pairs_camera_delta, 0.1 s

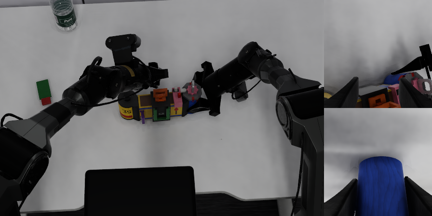R 78 -20 1255, -61 41 68, 10 89 -44, 49. L -28 -81 1159, 40 -12 91, 91 -6 -41, 42. Camera 1144, 0 -45 -89

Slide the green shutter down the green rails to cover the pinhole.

R: grip=-12 | L: position x=-33 y=-15 z=+15 rotation rx=+5.8 ry=-1.1 rz=-3.9 grip=-1
